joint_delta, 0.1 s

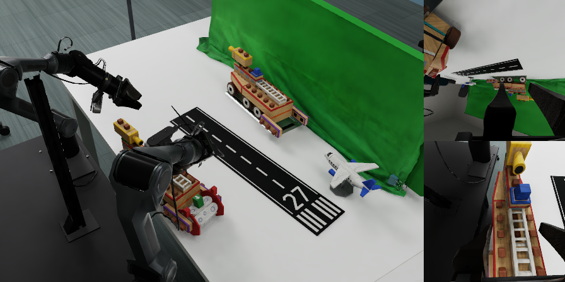R joints 31 85 -47 48 54 -102, 172 -44 110, -15 60 -79, 97 23 -1, 99. L joints 23 54 -23 -58 46 -97, 237 253 132, 66 -39 -64, 44 90 -9, 52. Camera -192 -832 994, 41 62 -67, 84 -55 0

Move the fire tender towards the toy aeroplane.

R499510494498497498501 L500500500500500500501
